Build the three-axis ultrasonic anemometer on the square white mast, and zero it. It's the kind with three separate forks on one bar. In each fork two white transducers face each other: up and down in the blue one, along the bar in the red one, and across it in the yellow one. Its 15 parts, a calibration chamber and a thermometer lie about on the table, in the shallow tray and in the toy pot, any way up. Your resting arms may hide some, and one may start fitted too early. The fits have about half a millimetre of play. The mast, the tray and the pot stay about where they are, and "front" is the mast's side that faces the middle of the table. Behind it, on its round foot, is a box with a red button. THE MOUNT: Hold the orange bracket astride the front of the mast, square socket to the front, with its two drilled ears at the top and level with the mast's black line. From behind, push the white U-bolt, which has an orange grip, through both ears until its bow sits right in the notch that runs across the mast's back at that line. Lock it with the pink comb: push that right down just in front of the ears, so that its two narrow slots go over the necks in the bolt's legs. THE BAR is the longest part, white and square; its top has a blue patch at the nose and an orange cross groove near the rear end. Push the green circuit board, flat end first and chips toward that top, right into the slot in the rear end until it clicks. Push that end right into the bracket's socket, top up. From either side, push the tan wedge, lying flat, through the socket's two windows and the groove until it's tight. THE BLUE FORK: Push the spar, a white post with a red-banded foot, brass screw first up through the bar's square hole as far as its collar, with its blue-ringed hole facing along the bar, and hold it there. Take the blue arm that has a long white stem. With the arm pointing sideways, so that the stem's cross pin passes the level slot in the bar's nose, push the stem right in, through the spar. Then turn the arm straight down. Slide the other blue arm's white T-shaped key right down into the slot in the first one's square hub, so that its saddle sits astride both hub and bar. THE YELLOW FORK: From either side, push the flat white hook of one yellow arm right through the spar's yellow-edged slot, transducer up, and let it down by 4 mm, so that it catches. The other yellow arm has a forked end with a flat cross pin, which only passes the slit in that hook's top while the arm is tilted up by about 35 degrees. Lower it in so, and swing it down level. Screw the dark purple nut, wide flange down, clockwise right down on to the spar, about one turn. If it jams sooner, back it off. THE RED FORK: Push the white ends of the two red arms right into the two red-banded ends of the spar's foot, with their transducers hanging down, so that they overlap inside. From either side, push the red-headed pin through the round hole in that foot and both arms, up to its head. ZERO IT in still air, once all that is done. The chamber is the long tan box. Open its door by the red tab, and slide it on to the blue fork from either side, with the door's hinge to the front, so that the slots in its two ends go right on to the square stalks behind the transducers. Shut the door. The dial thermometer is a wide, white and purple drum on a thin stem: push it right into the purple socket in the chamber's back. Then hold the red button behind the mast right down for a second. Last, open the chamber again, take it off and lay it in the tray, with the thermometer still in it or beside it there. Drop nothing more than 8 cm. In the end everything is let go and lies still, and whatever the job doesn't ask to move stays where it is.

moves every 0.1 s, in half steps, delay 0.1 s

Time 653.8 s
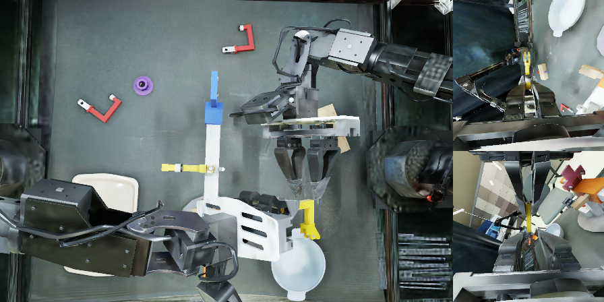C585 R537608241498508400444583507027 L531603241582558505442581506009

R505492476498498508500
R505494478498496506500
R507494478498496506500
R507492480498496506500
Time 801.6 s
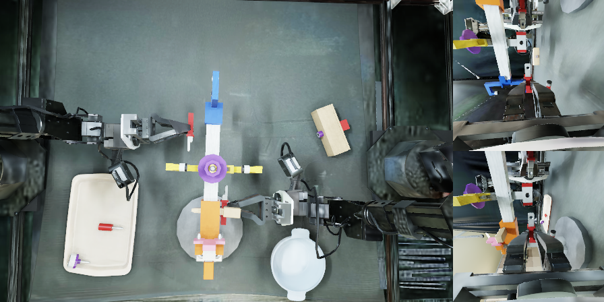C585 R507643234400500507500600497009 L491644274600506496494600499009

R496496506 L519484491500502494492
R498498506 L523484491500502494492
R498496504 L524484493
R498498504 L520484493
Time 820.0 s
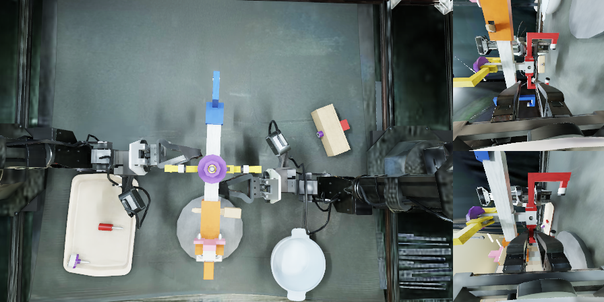C585 R501641244400499504499600499009 L496640261600500498500600497032

R496502504 L465484452464488506500
R496500504 L467490448458486508500
R496500504 L465496454456486509500
R496502504 L462502460457484511500
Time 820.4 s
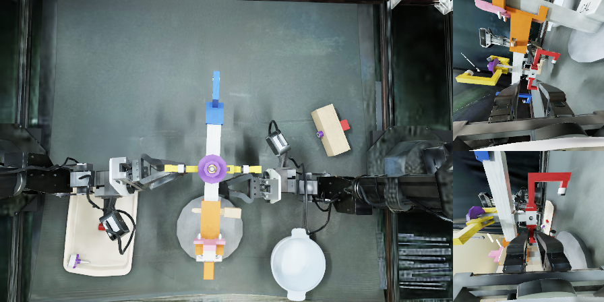C585 R501641244400499504499600499009 L489637253600502504499597476035

R496500504 L460506464457486511500
R496502504 L456512465457488513500
R496502504 L454518467457488515500
R496502504 L452522467457488515500
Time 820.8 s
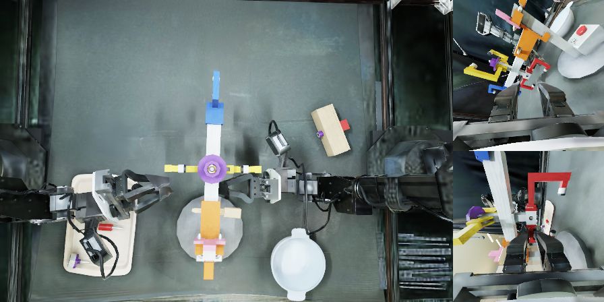C585 R501641244400499504499600499009 L482637245599510511496587451035

R496502504 L450524467457490515500
R496500504 L448528469459490516500
R496500504 L446530469459492516500
R496500504 L444534467459492518500
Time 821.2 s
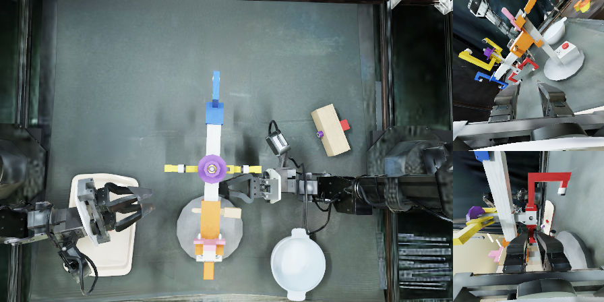C585 R501641244400499504499600499009 L473640239597521512494571430035

R496500504 L442536467459492520500
R496502504 L440540467461492522500
R498502502 L438540470461494522500
R496498504 L436542470461494522500
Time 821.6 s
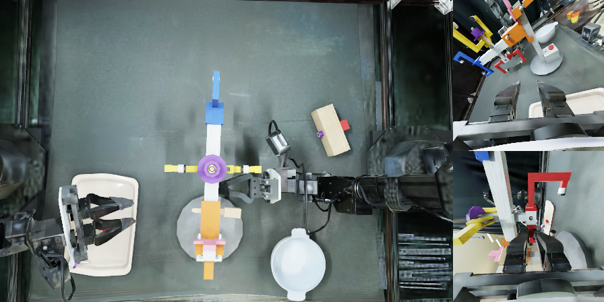C585 R501641244400499504499600499009 L463645233594534510491550414035

R496500504 L434542470463494524500
R496500504 L432542470465494526500
R496502504 L434542472467494526500
R496500504 L455532481479496519500
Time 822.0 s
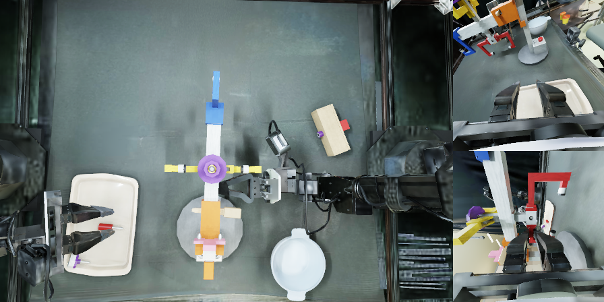C585 R501641244400499504499600499009 L451651227588548503490526404035

R496502504 L461528486483496517500
R496500502 L463526488485498517500
R496500504 L463526486485500515500
R496502504 L467522488489498513500
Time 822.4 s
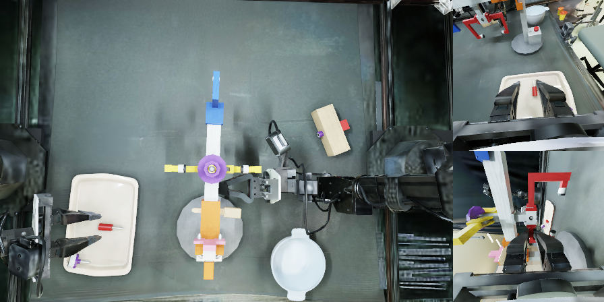C585 R501641244400499504499600499009 L444654224583556499491511401035

R496500504 L480518493494500508500
R496500504 L484516495496500508500
R496500504 L486514497498500508500
R496500504 L484514495496500508500
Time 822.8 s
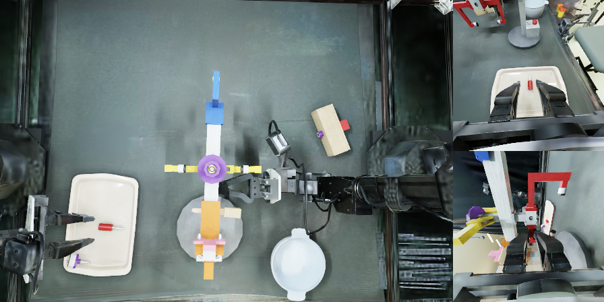C585 R501641244400499504499600499009 L440656223580560496492504400035

R496500504 L484514493498502508500
R496502504 L484514495498502508500
R496500504 L484514495498502508500
R496502504 L488512497
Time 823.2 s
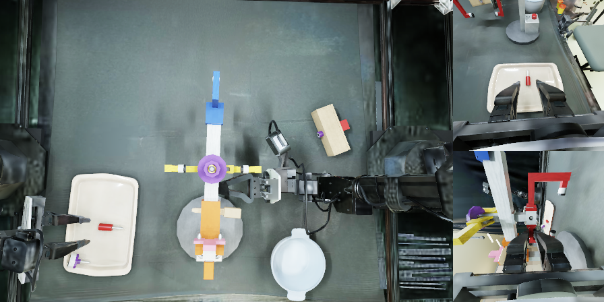C585 R501641244400499504499600499009 L437658222577563494492500400035

R496502504 L492510498
R496502504 L496508498
R496502504 L498506500
R496502504 L500506500
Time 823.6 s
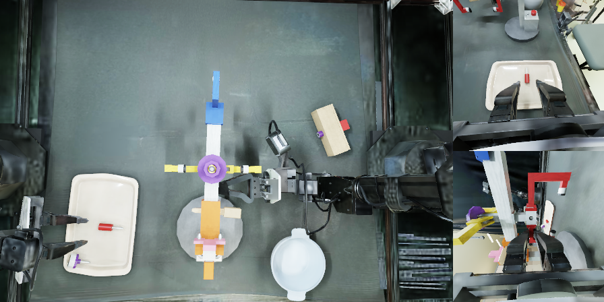C585 R501641244400499504499600499009 L436658222576564493492499400035

R496500504 L500506500
R496500504 L500506502
R498502502 L500506500
R496502504 L500506500
R496500504 L500506500
R496502504 L500508500
R496502504 L500506500
R496500504 L500506500
R498502502 L500506500
R496500504 L500506500
R496502504 L504518500
R496500504 L508530500504502500500
R496498504 L510540501506504500500
R496498504 L510542505506504500500
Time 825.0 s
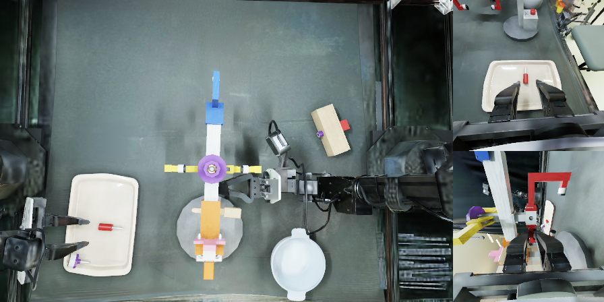C585 R501641244400499504499600499009 L436660220577564492492497400035

R496500502 L510542507508506500500
R496502504 L508538508508506500500
R496502504 L506532508508504500500
R496502504 L506528506508504502500
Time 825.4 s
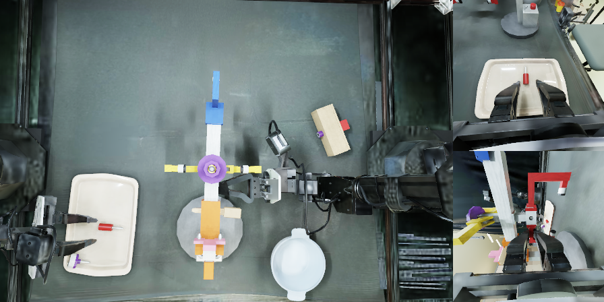C585 R501641244400499504499600499009 L438665220577563491491497400035

R496500504 L510522507508502502500
R496500504 L511518509508500502500
R496502504 L510518507506500502500
R496502504 L510520505
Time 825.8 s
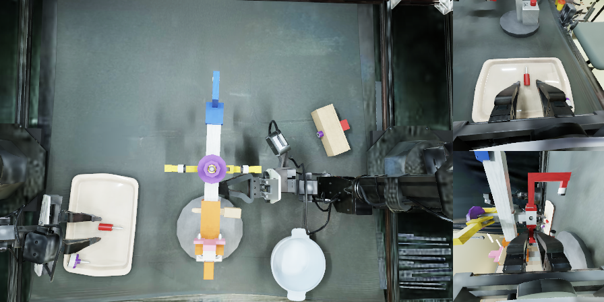C585 R501641244400499504499600499009 L439668221577563491490499401035

R496500504 L510518505
R496502504 L506514506506500502500
R496500504 L504510504
R496500504 L502508504
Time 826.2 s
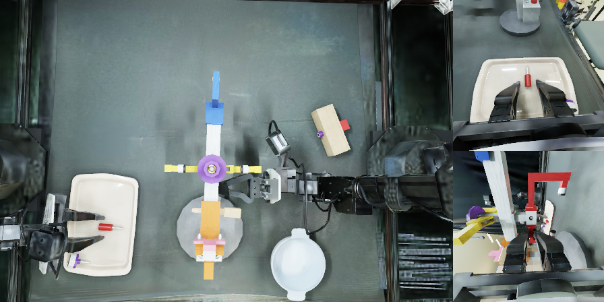C585 R501641244400499504499600499009 L441669221577563492490499401035

R496502504 L502506502
R496500504 L502508504
R496502504 L502506502
L502506502
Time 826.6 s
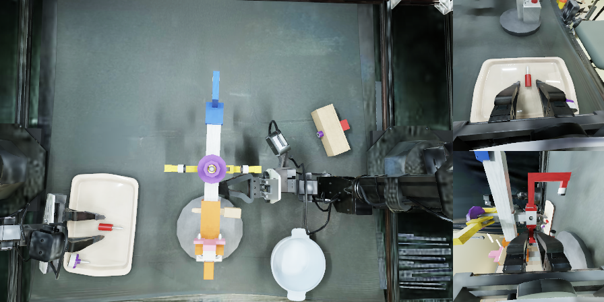C585 R501641244400499504499600499009 L441669221577563492490499400035

R498502502 L504506500
R498502504 L502508502
R496500504 L502506502
R496502504 L502506502
R496502504 L502506502
R496500502 L502506502
R498500504 L502506502
R496502504 L502508502
R496502504 L502506502
R496500504 L504506502
R496500504 L504506502
L502506502
R498500504 L502506502
